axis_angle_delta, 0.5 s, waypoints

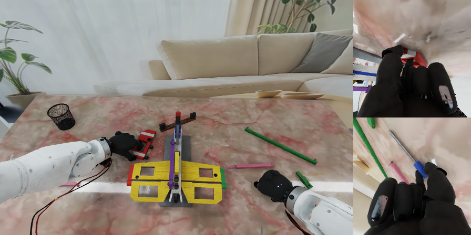R 373 -348 7, 1 -3 -100, -95 -30 0, 12, tips 7 -145 184, 13 -155 178, -26 -133 97, -14 -131 88, 7 -125 77. L 525 147 11, -9 -39 -92, 96 -27 2, 27, tips -43 132 192, -35 153 185, -41 124 94, -31 126 85, -12 122 85. Camera 96 -12 689, 68 -1 -73, 0 -100 1

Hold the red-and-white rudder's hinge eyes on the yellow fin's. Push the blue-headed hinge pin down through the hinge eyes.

right position: -0.1 0.0 2.9; rotation: -0.74 0.62 -0.24 0.4; gripper: 0.0; thumb: 0.0 0.0 0.0; index: 0.0 0.0 0.0; ring: 0.0 0.0 0.0
left position: -0.3 -0.1 -0.2; rotation: 0.46 0.74 -0.49 0.5; gripper: 1.3; thumb: 0.0 0.0 0.0; index: 0.0 0.1 0.0; ring: 0.0 0.0 0.0; little: 0.0 0.0 0.0
